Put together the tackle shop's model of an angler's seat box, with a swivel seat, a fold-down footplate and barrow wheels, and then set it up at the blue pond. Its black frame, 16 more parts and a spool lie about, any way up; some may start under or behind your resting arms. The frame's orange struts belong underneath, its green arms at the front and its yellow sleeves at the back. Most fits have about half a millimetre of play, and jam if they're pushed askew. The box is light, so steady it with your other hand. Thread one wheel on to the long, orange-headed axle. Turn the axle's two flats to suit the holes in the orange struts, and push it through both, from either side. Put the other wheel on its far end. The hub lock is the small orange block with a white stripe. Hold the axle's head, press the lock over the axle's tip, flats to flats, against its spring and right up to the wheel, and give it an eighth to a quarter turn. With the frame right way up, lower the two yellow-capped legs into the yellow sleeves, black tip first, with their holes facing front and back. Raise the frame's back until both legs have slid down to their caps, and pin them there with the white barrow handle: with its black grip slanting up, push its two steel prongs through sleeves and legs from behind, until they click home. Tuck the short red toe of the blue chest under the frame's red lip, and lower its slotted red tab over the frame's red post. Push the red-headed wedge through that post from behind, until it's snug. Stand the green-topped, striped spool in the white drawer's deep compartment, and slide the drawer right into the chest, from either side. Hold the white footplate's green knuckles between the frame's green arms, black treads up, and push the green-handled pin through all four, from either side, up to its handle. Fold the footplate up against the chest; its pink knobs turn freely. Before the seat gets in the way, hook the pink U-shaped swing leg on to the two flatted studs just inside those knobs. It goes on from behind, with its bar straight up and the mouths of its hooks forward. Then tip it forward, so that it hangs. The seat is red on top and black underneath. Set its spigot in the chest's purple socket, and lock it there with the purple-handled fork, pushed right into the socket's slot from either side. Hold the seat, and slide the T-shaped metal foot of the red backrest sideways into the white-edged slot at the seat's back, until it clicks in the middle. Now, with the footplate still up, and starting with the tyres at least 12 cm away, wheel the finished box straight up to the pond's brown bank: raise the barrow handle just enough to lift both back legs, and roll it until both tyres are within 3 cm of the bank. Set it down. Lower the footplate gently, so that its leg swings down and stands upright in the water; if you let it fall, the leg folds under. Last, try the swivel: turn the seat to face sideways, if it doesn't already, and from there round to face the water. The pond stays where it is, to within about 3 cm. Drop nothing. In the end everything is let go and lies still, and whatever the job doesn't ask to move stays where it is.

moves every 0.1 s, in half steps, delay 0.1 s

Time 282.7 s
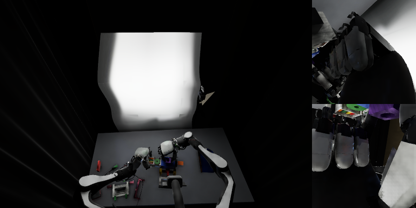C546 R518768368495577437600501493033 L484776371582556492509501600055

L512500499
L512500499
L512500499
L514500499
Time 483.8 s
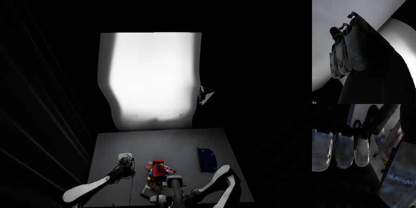C546 R489781308409500541500400500027 L449772355554584497464526590084

R500502500500500500481
R500502500500502500489
R500500500500502500489
R500500500500500500489
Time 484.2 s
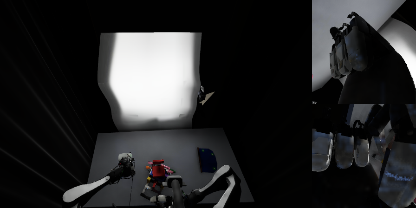C546 R489781308409499541501400499015 L449772355554584497464526590084

hold
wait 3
R502490499494500502490
R502478499489500506490
R502474503487500506490
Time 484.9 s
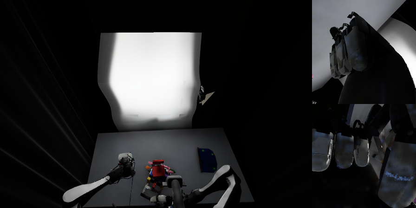C546 R490781308409499540501400500015 L449772355554584497464526590084

R503474508487502506490
R500482523491508505490
R497492535497512502490
R494498548500516500490
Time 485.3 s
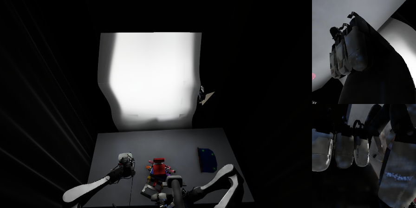C546 R490778310409500542504400508015 L449772355554584497464526590084

R495498552500518500490
R496498562500520500490
R498498568501520502490
R499498570503522500490
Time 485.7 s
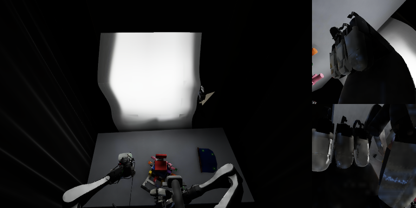C546 R489777319415500552505400508015 L449772355554584497464526590084

R499500570502524499490
R499498567500524500490
R498498568501524502490
R498498568501526502490
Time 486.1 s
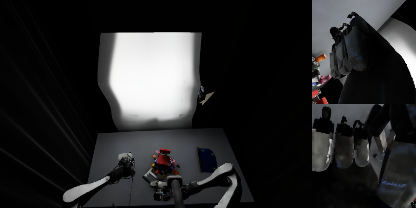C546 R489777331424500565506400507015 L449772355554584497464526590084

R498498568500528500490
R496498567502530499490
R495498565502530499490
R494498563502530499490
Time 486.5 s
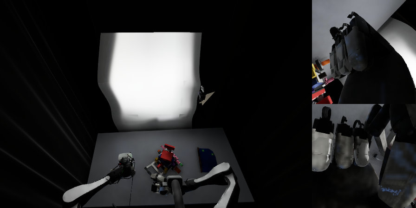C546 R489777344438500578507400506015 L449772355554584497464526590084

R493498562501530502490
R494498563501532502490
R496498562500532500490
R497496561500532500490
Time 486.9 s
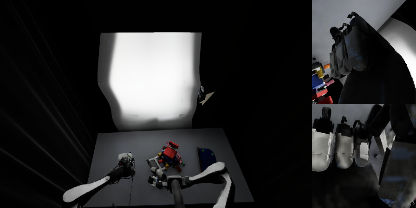C546 R489777356456500590509400504015 L449772355554584497464526590084

R499498560500532500490
R502498560502532499490
R504498560502534499490
R506498556500532500490
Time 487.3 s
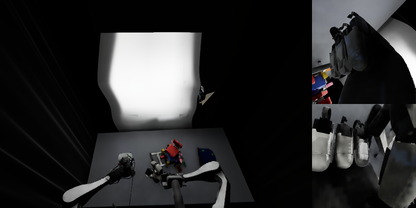C546 R490777367477500597509400502015 L449772355554584497464526590084

R507496551501528502490
R505496539503520500490
R505498529502516499490
R505498526500514500490
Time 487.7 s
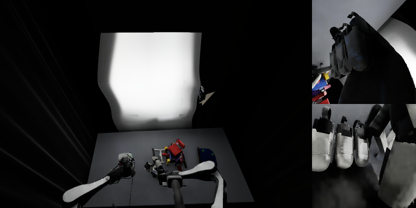C546 R492778376493500600509400501015 L449772355554584497464526590084

R504494525501514502490
R506496521501512502490
R503496513500508500490
R504496512500506500490
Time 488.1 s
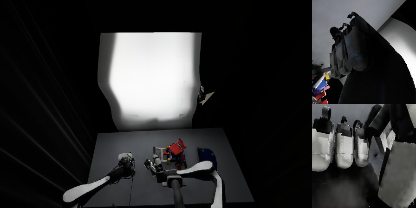C546 R493778379501500600509400500015 L449772355554584497464526590084

R506496513500508500490
R508496517500510500490
R509496518500510500490
R507496512501506502490
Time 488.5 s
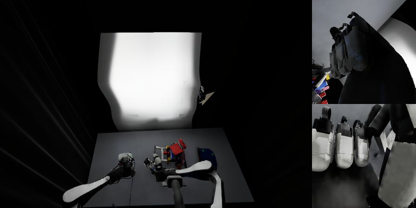C546 R493778381504500600509400500015 L449772355554584497464526590084

R503496508
R500496503
hold
R502498503
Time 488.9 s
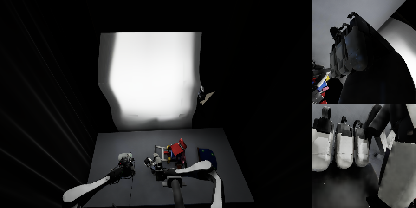C546 R494777382507500600509400500015 L449772355554584497464526590084

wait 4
R513498500
R523500500
R537500501
R545500502500502497490
R558502503
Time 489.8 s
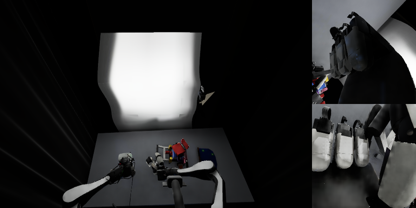C546 R498777383508500600510401499015 L449772355554584497464526590084

R565500505
R569500504500502497490
R572500504
R571500503500504497490
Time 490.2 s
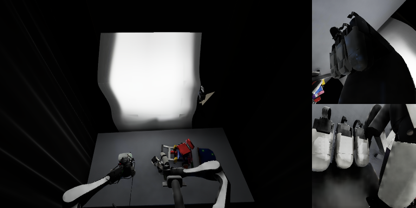C546 R507777383509500600510401499015 L449772355554584497464526590084

R568500502
R560498501
R552498502
R533498500
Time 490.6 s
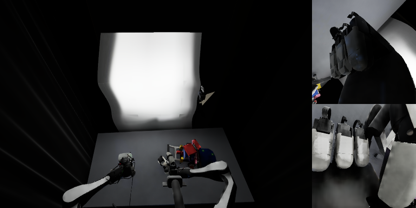C546 R519777384511500599510400499015 L449772355554584497464526590084

R526500500502500499490
R522500498
R514500499
R508506501501500494490
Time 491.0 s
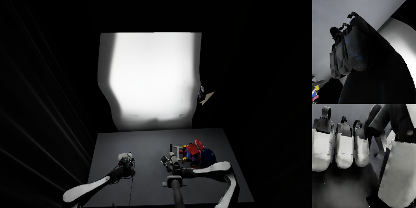C546 R525777384512500599510400499015 L449772355554584497464526590084

R501512502500500490490
R497510500499498493490
R496512498499498493490
R493514498500498490490
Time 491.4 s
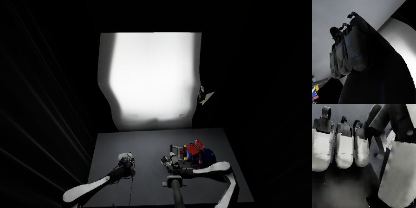C546 R525779384512500599507400499015 L449772355554584497464526590084

R493510498499498493490
R493512498499498493490
R493514498498498491490
R496512498499498493490
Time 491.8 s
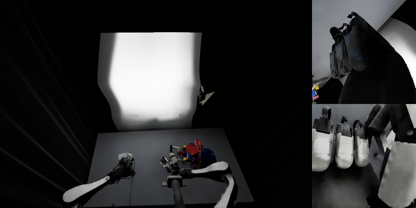C546 R525781384513500599502400499015 L449772355554584497464526590084

R496506498
R495502497
R496502498
R496502498
R496502498
hold
R499502498499500498519
R499500498500500500519
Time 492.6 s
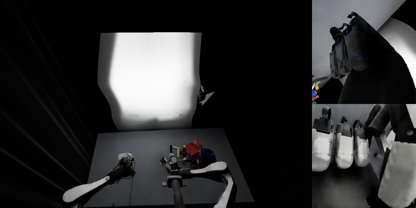C546 R524781384513499599500400499015 L449772355554584497464526590084

R499500498500500500515
R499500498500500500509
R499502498500500500507
R499502498500500500506
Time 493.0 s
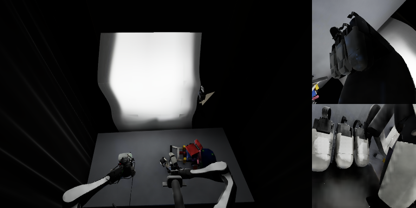C546 R524781384512499599500400499023 L449772355554584497464526590084

R499502498500500500505
hold
hold
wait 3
R484498477496494501500 L519500508499490496489
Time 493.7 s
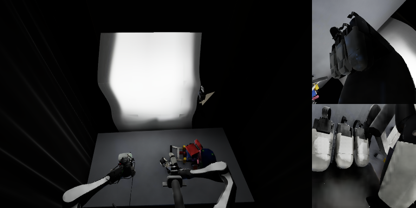C546 R524782383512499599500400499024 L449772355554584497464526590084

R466498450494488502500 L538500516498482491489
R454498439494486502500 L549500520499480488493
R477500429488480501500 L555502521497480487482
R507500425484476500500 L553502519496478488484
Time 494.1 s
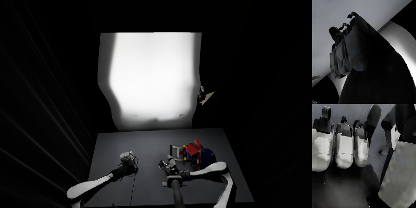C546 R519781376506502600500400502024 L455772358559580504456529585076

R532498434486480498500 L549502517495480491489
R548494442488484494500 L548502516495480491483
R550492440488482491500 L548502516497480490485
R550494435487482493500 L549502517497480490490
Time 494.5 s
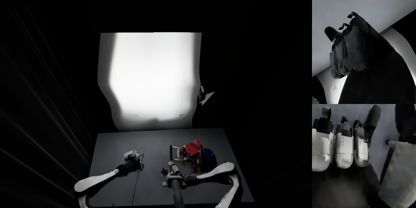C546 R522782365492510599497400510024 L463772361563577510447534578059

R536494459492490496500 L530502509498488494500
R537494460492492496500 L531502511498488494484
R537494447491486495500 L538502513497482492484
R548494434487484493500 L542502518497478492489
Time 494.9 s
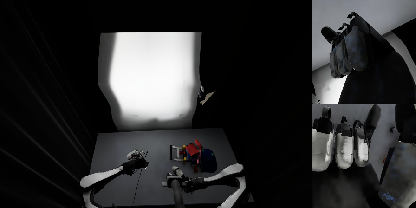C546 R529781354481518597492402516024 L471773364566573518439539569041

R536496459491492495500 L535502508498488494500
R545488470495496494505 L536502510498488494500
R550484463495492491505 L540500515498482491500
R565484454493490488505 L545500518497480490500
